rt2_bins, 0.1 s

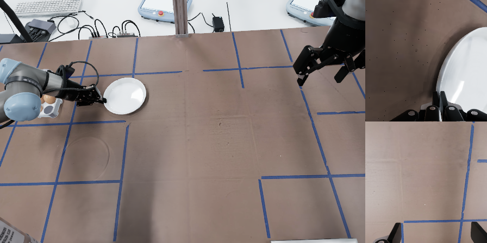R 506 -341 283, -16 -4 -99, 1 -100 4, 88. L 639 346 26, 14 -54 -83, 22 -80 56, 5. Camera 223 -15 694, 42 4 -91, -2 -100 -5

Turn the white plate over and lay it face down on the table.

0 120 144 132 136 124 139 0 123 124 144 131 137 127 255
